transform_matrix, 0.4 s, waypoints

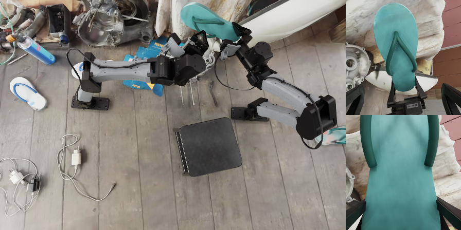R 304 -240 250, 84 53 -4, 22 -27 94, 75. L 198 -90 317, 93 -29 -21, 9 -37 92, 97. Camera -204 -29 890, 19 1 -98, 7 -100 0
right matrix: -0.488 0.221 0.844 0.304 0.801 -0.272 0.534 -0.240 0.347 0.937 -0.044 0.250; gripper: 0.075
left matrix: 0.350 0.093 0.932 0.198 0.880 -0.373 -0.293 -0.090 0.320 0.923 -0.212 0.317; gripper: 0.097

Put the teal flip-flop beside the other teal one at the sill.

right matrix: -0.543 0.371 0.753 0.305 0.721 -0.253 0.645 -0.307 0.430 0.894 -0.130 0.290; gripper: 0.035
left matrix: 0.404 0.148 0.903 0.159 0.844 -0.440 -0.306 -0.035 0.352 0.886 -0.302 0.318; gripper: 0.058
